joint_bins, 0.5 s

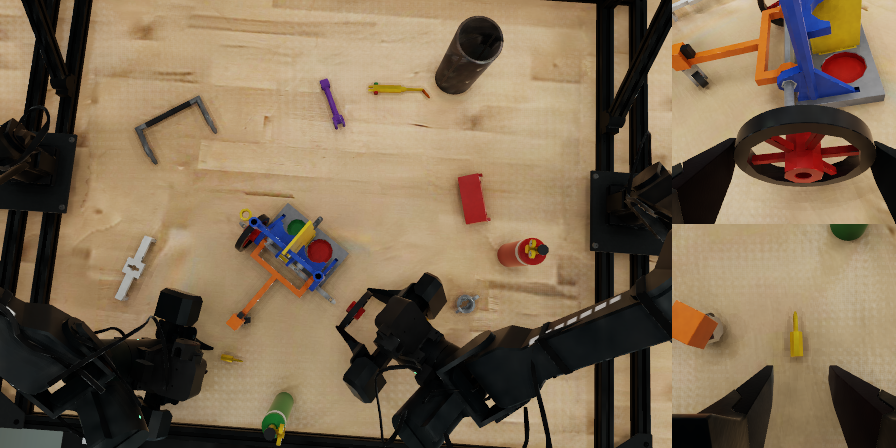R joints -51 106 61 -22 -20 -37, 270 -165 47, 7 49 -87, 99 -16 -1, 29. L joints 43 116 66 -11 50 74, 188 56 59, -36 -73 -58, -77 58 -26, 68. Camera 148 21 756, -12 -1 -99, -7 100 0

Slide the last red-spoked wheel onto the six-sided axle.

128 128 128 128 128 128 92 130 144 131 151 144 117 87
